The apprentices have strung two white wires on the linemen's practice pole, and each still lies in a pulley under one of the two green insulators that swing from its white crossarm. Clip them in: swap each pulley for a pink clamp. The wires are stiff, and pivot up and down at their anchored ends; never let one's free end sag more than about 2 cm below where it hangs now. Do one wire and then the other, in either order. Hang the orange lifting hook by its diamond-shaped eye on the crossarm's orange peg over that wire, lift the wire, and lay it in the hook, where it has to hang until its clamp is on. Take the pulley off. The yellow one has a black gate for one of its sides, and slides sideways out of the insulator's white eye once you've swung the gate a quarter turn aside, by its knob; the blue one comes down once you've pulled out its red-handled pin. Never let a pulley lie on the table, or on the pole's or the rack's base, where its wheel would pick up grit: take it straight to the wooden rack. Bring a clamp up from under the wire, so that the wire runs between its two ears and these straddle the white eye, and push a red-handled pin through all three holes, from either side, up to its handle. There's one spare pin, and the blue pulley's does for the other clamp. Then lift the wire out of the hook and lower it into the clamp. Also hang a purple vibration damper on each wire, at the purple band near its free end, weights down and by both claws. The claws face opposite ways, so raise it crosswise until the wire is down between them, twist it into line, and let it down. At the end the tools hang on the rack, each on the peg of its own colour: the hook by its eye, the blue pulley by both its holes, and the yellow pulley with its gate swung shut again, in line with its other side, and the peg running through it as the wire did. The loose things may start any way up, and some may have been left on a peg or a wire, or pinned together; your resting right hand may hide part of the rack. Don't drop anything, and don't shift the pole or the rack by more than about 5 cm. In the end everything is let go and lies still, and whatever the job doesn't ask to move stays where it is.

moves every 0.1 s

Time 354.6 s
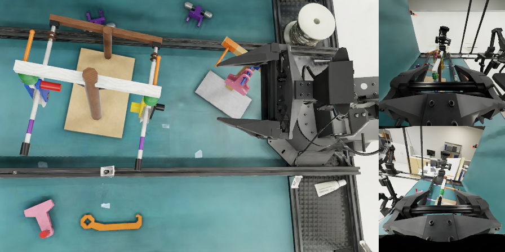C571 R541618292400502495495482598079 L458617292600501504504499400080

R490487506500502493500
R480475511499504485500
R476464520498508481500
R478460526498511481500
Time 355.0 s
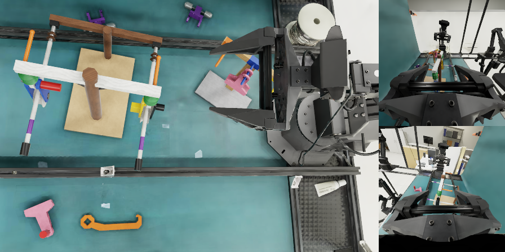C571 R536611296402520501497484599079 L458617292600501504504499400080

R482468518497507481495
R484477508496503480495
R484495494495498480488
R482508485495496480490
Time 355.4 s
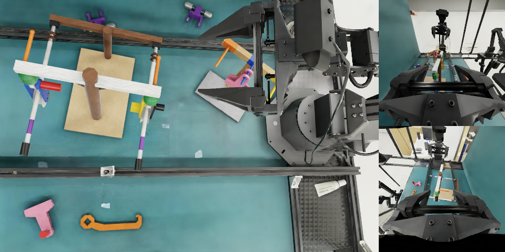C571 R530608298411546502497490599069 L458617292600501504504499400080

R481517479495495481485
R481520474496494483490
R484514478496496488494
R482511477497497487491
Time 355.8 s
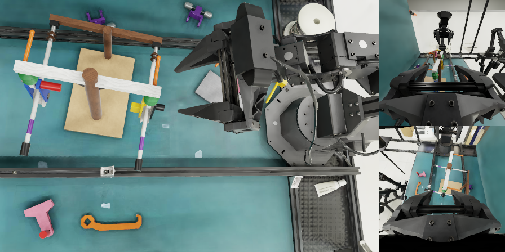C571 R524617290424564494489496599056 L458617292600501504504499400080

R480510475497497484491
R485504481498497489495
R485501481499499488492
R482500478499500485492
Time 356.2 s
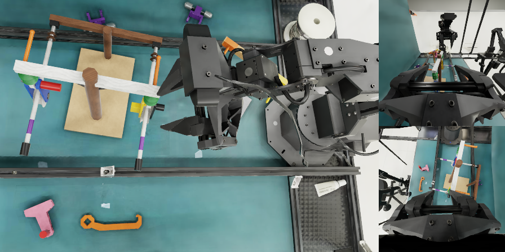C571 R518622283438578491487501599045 L458617292600501504504499400080

R479503472500499481489
R479504470500499480493
R481506469501500481491
R483508469502501482494
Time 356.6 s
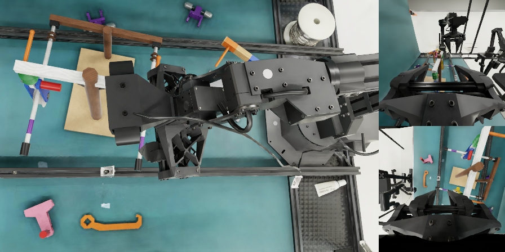C571 R510628273461592491488504599033 L458617292600501504504499400080

R489504476502501488500
R491505478502501490500
R490508476502501490500
R490511473503501489500
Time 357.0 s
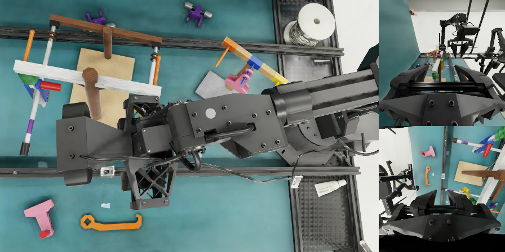C571 R507635264478597495490503599032 L458617292600501504504499400080

R492513472503501490500
R493514472503501490500
R493515472502501490500
R495506482501501494500
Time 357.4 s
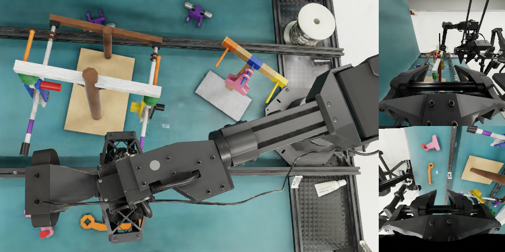C571 R504645255494600499491500600032 L458617292600501504504499400080

R496507482501501495500
R495510480501501494500
R495516476501501492500
R497507481500501495500
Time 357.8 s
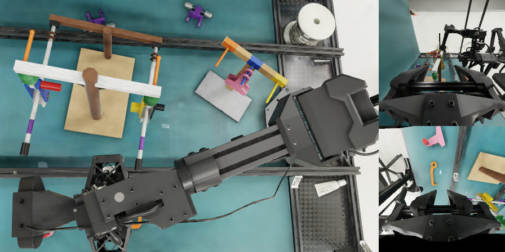C571 R502655248506600502492498600032 L458617292600501504504499400080

R498507482499501495500
R496511482499501494500
R497517479500502492500
R498507484500501495500
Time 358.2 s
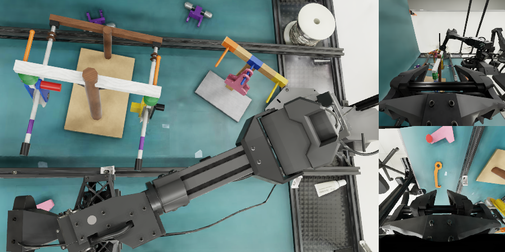C571 R502665242518598503494498600032 L458617292600501504504499400080

R500505486499500496500
R500505488498501496500
R500506490499501496500
R500503491499501497500
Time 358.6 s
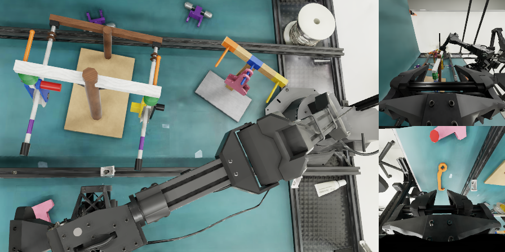C571 R502673239526596504494498600032 L458617292600501504504499400080

R499496493
R500493495
R500491497498500502500
R501492498
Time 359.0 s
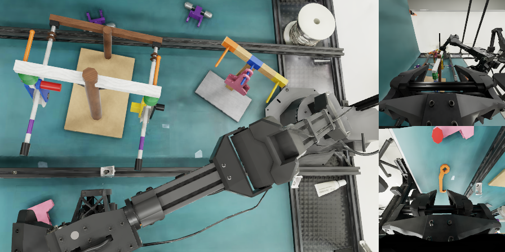C571 R503677238528596504495498600032 L458617292600501504504499400080

R501492499
R501492499
R501491498498500503500
R501490498498500503500
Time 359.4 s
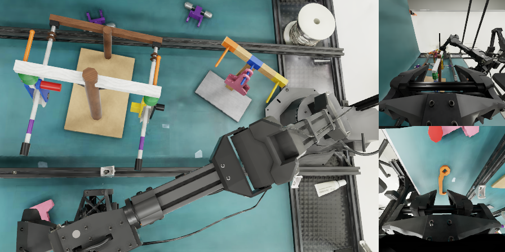C571 R504681238529596504495497600032 L458617292600501504504499400080

R500486498498500503500
R499481498498500504500
R498479498498499504500
R498477498498499504500
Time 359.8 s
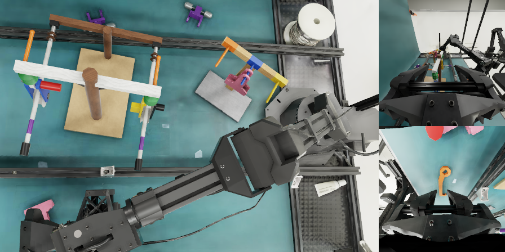C571 R504683238530595504495497600032 L458617292600501504504499400080

R497475497498500504500
R497476498498500504500
R497476498498500504500
R497476498498500504500
R497476498498500504500
R497476498498500504500
R497476498498500504500
R497476498498500504500
R496478498498500504500
R497483498498500503500
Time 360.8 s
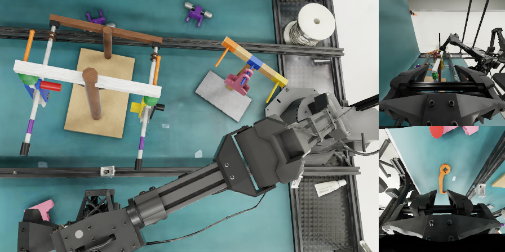C571 R504679238528596503495498600032 L458617292600501504504499400080

R498491499
R498493499
R498493499
R498493499
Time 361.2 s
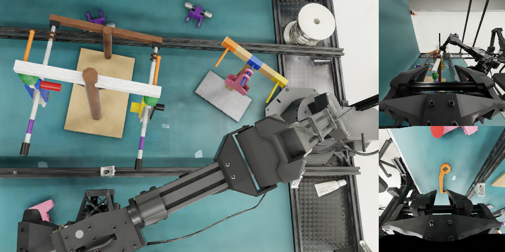C571 R504678237528596503495498600032 L458617292600501504504499400080

R498494499
R498496499
R499496499
R499497500
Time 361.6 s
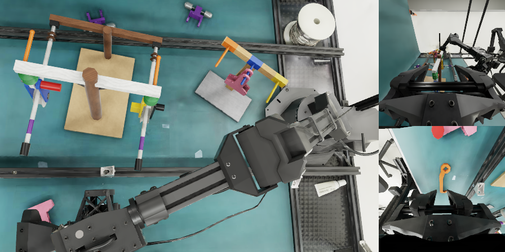C571 R504678237527596503495499600032 L458617292600501504504499400080

R499497500
R499497500
R499497500
R501507499
R502514499499500501500
R503517499498501501500
R503512499
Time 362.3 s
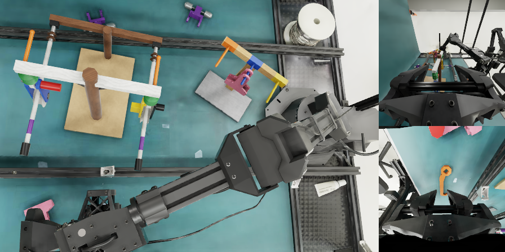C571 R504682237526596502496500600032 L458617292600501504504499400080

R503509499
R503509500
R503509500
R503507500
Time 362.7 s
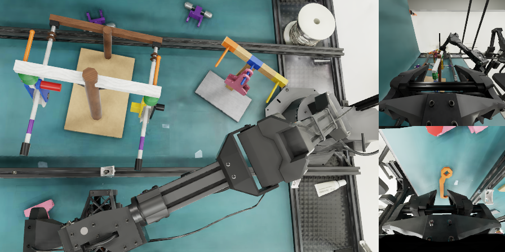C571 R505685237526597501496500600032 L458617292600501504504499400080

R504507500
R504508499
R504507500
R503505500
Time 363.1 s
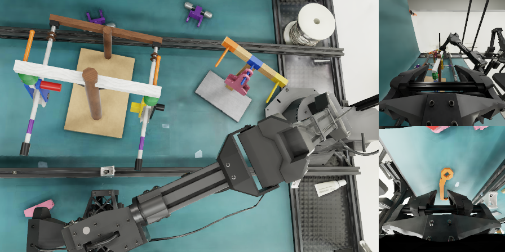C571 R505688237526597501497500600032 L458617292600501504504499400080

R503503500
R502501500
R502501500
R502501500
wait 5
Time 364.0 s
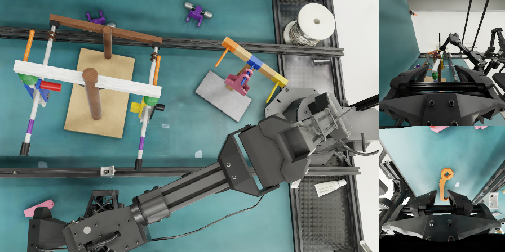C571 R506688237526597501496500600032 L458617292600501504504499400080

R502501500
hold
hold
hold
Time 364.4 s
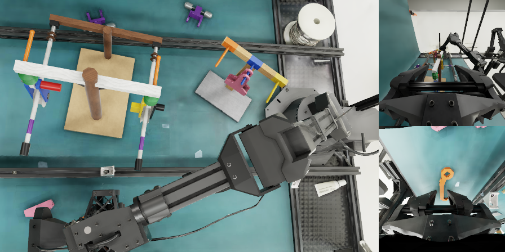C571 R506688237526597501496500600032 L458617292600501504504499400080

R500500500500500500468
R500500500500500500468
R500501500500500500482
R500501500500500500489
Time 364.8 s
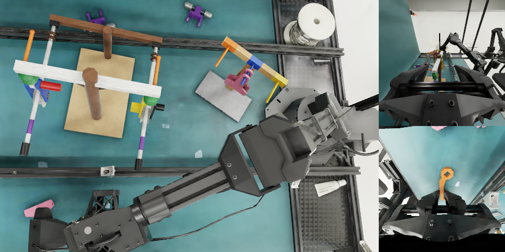C571 R506688237526597501496500600011 L458617292600501504504499400080

R500501500500500500489
R500501500500500500489
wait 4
R500486500 L508501499505502505500
R500471500 L516502498511504510500
R498458502498498501490 L519499503515502511500
R496451504496497503490 L519495509516499511500
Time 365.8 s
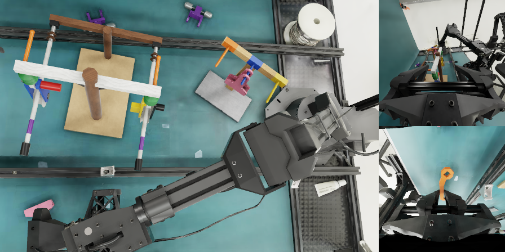C571 R507680237527596501494501600011 L463620291599513501500511401080

R495459506496498503490 L515494510512498508500
R495460511495497503490 L514493505510500507489
R493460518493496503490 L515493499510502507489
R492455522491495504490 L516494496511503507494
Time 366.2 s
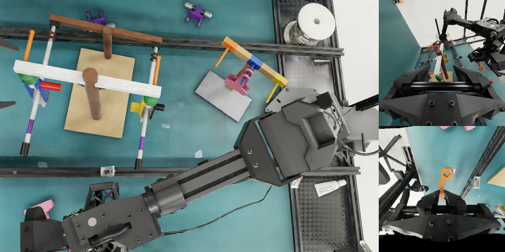C571 R506667239524597496487508599011 L467621293597524504498523403070

R494468518494497502490 L512493496508503504500
R497472520494497502490 L512494494508502504490
R498470522493495502490 L514495492509502505490
R498464526491494503490 L517495490511502506494
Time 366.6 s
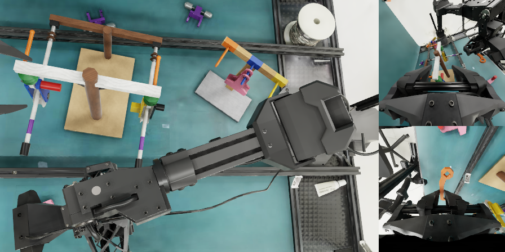C571 R506657245522597489479516596011 L471622291595532503493531405061

R497473522494497502490 L513493492509501504500
R498476525493497502490 L513495492511500503490
R500475527492494502490 L515498491513500504490
R501469530490493503490 L518499489515501505494
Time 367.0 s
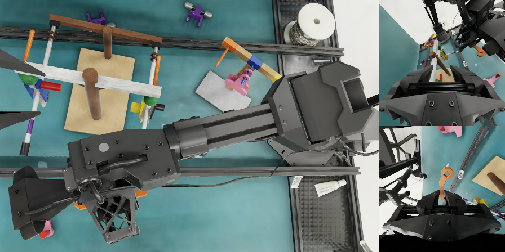C571 R506647253520596482470524593011 L475625287592539507489541410051

R499478526493497502490 L514496492511501503500
R501479527492497503490 L515498492510499501490
R503477528490494504490 L517501491511497501490
R505473529489493505490 L519503487514498502494
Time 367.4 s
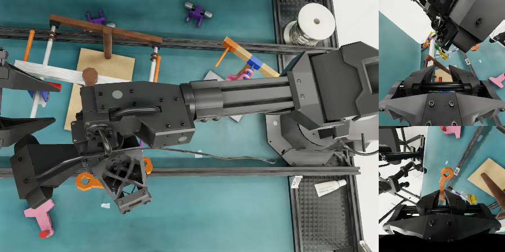C571 R507639261517595473462532587011 L480629284589543514488552416042

R506472533488495505490 L521505486515497501489
R509472532487494505490 L522507485516496500490
R509477527488495505490 L520506487514497499494
R512479526488494506490 L520506484515497499494
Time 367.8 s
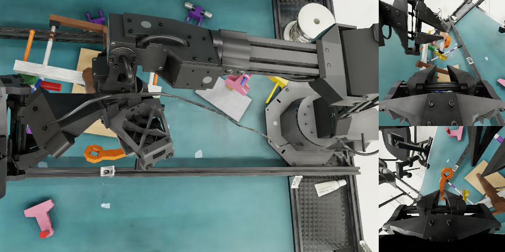C571 R511629271512591461452540578011 L487635279587543525488566426031

R515478526486493507490 L522509483516495499494
R512482521488495505490 L518505485513496498500
R513485525487495506490 L519506483514496497500
R516488527486493507490 L521508482516495497500
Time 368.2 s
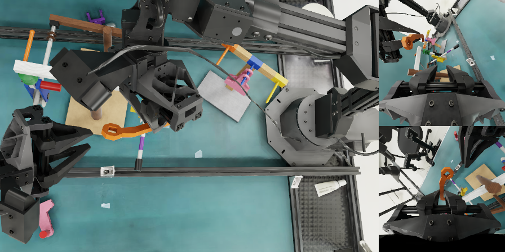C571 R516622279508586449440545567011 L493643274584539537490579439026

R512492522489495505490 L517505485513496497500
R511496528488497505490 L517505484513497497500
R512500531486494506490 L521507484515497496500
R509500526488496505490 L517504487512497496500
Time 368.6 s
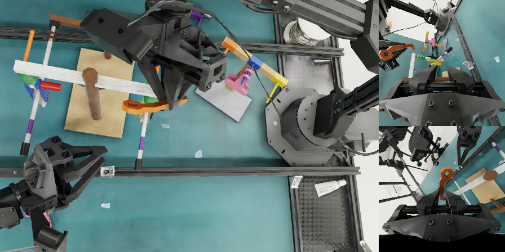C571 R521620288504579438431547555011 L498650269583533546491588454026

R508505531488497505490 L517505486513498495500
R508508532486495507490 L520508486515498495500
R506509529487496505490 L518506488513498496500
R505512533486498506490 L518500494509499496500
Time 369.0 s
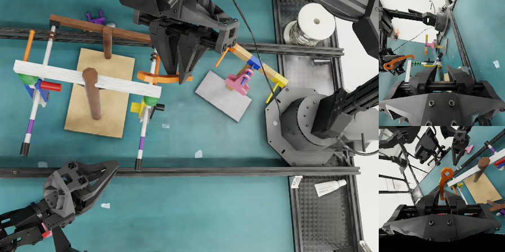C571 R525621298500571429423545545011 L504658265582524552492595469026

R506517534485496507490 L520496500506499495500
R503518528487497504490 L518493502504499495500
R503522530485497505490 L511488505502499495500
R504525531483495508490 L506484503501499495500
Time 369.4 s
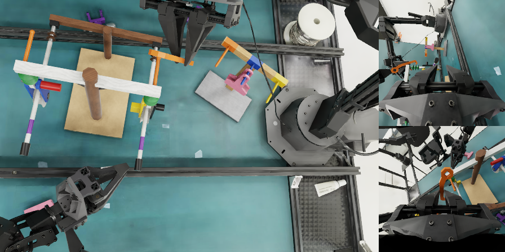C571 R527625307498560420415541533011 L508661264582521553492596474026

R505530530480495510490 L504483502500499496500
R504531528480496510490 L503483501499499496500
R502532518480496510490 L503483501499499496500
R501531510480495509490 L503483501499499496500
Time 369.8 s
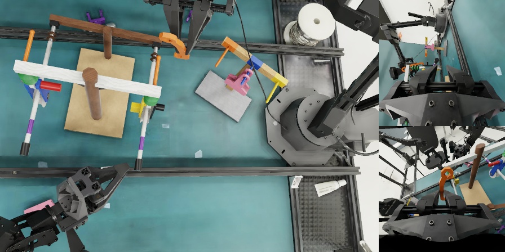C571 R529633315495543410407530520011 L508661264582521553492596474026

R500524504485497505490 L503483501499499495500
R498521500487498503490 L503483501499500495500
R498518498488498503490 L502484501500500496500
R498518497489498503490 L502483502499499495500
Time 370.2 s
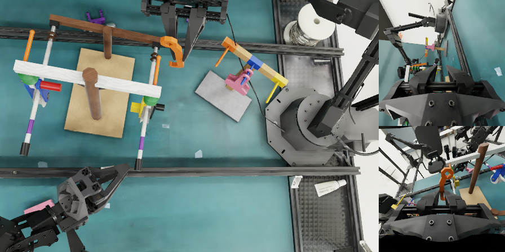C571 R529639314496532405404524513011 L508661264582521553492596475026

R498515498491498501490 L502484502499499496500
R496511498493499499490 L502484502499499496500
R494509496495500498490 L502484502499499496500
R493508495496500498490 L502484502499499496500
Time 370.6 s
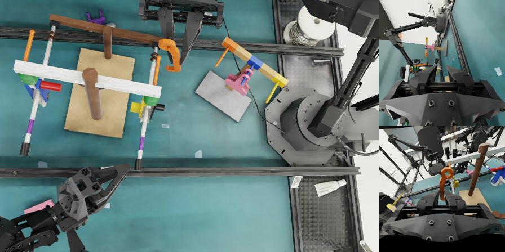C571 R528640313496529404403522511011 L508661264582521553492596474026

R492508494496500498490 L502484502499499496500
R492508495496500497490 L502483502499499495500
R494507497497500497490 L502483502499499495500
R495507500497500497490 L502485501499499496500
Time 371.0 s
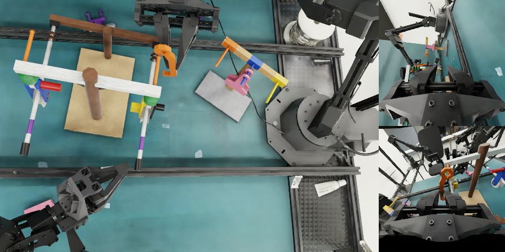C571 R526641311496528404403522510011 L508660264582521553492596475026

R496506501497501498490 L503484501499500496500
R497506502497501498490 L502485501499500496500
R497506502497501498490 L502486502499499496500
R498505501497500498490 L502485502499499496500
R498505502497500497490 L502485502499499496500
R498505502497500498490 L502486501499500496500
R498506502497500497490 L502486501499499496500
R498506502497500497490 L502485501499499496500
R498506502497500497490 L502486501498499496500
R498505502497500498490 L502486501498500496500
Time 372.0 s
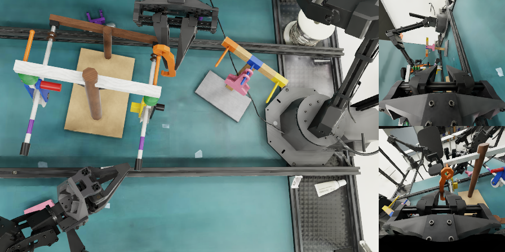C571 R526642311496528404403523510011 L508660264582520553493597475026

R498505502497500498490 L501486501499499496500
R499504501 L502486501499499496500
R499503501 L502486501499499496500
R499503501 L502487501499500497500
R499503501 L502487501499500497500
R499503501 L501487501499499497500
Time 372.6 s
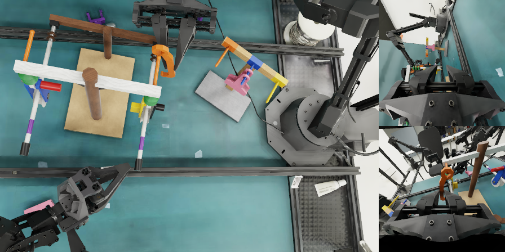C571 R525642311496526404403524510011 L508660264582520553493597475026

R499502501 L501486501499499497500
L501486501499499497500
L502486501499500496500
L502486500499500496500
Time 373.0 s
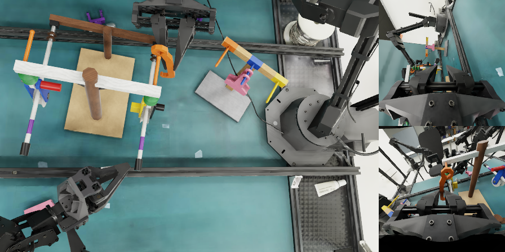C571 R525643311496526403403524510011 L508660264582520554492597475026

L502486501499500496500
L502486501499500496500
L501486501498499496500
L502486501498499496500
L501486501498499496500
L502480502498499495500
L502474502497499493500
L502477502498499494500
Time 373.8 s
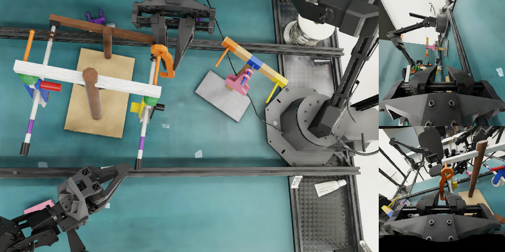C571 R525643311497525403403524510011 L508660264582520553493597475026

L502481502498499495500
L502487501499499497500
L501489501
L501489501
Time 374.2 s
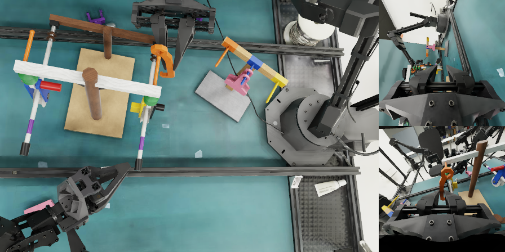C571 R525643311497525403403524510011 L508659265582520554493596475026

L501489501
L501490501
L501490501
L501489501499500497500
L501489501499500497500
L501489501
L501489501
L501489501499500497500
L501489501499500497500
L501489501499500497500
L501489501499499497500
L501489502499499497500
L501489502499499497500
L501489502499499497500
L501489501499499497500
L501489501499499497500
L501490501
L501490501
L501490501
L501490501
L501490501
L501490501
L501491500
L501493500
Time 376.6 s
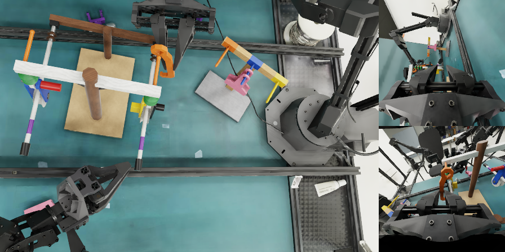C571 R525643311497525403403524510011 L509658265582519554495596474026

L501497500
L501498500
hold
R500501499
R501501497
R501502496
R501502495499501499490
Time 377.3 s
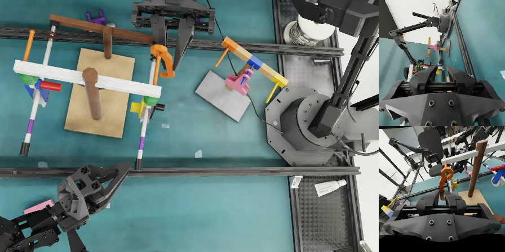C571 R525643311496525403404524510011 L509657265582518554496596474026

R501502492499501500490
R500501490
R500499489
R500498489501499502490
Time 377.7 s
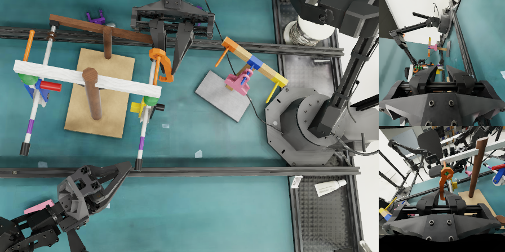C571 R525644309495524403404525512011 L509657265582518554496596474026

R500498488
R501497487
R501497487
R501497489
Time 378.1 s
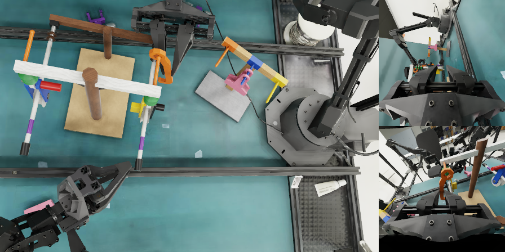C571 R525644309493525403404524513011 L509657265582518554496596474026

R501498490
R501498490
R501499490
R501498490
R501498490
R501498491
R501498491
R501498491
R501499491
R502499491
R501499492
